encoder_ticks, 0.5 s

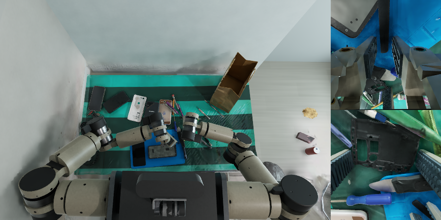R joints 148 -108 16 67 51 -98 -11, 332 -102 4, 0 2 -100, -100 3 0, 69. L joints -136 -115 -23 65 -27 -92 -31, 279 -25 23, 17 -16 -97, 68 73 0, 18. Camera 72 13 1226, 30 0 -95, 2 -100 1
3729,815,2228,2813,2630,928,1925,69,503,735,1791,2784,1738,1006,1700,18

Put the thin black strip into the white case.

3734,814,2232,2809,2636,925,1925,48,507,736,1794,2781,1738,1012,1706,0
